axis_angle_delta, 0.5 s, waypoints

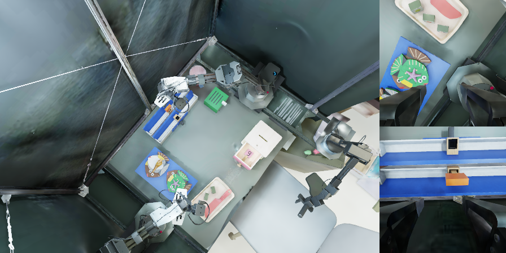R 335 -77 197, 0 1 -100, 2 100 1, 55. L -44 296 232, -1 0 -100, -51 86 0, 52. Camera -40 195 1511, 14 -17 -97, -78 -62 -1

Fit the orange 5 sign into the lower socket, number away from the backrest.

right position: -2.0 3.0 -2.1; rotation: -0.08 0.09 0.99 1.4; gripper: 5.6
left position: 0.0 0.0 0.0; rotation: -0.97 0.22 -0.06 0.1; gripper: 5.2
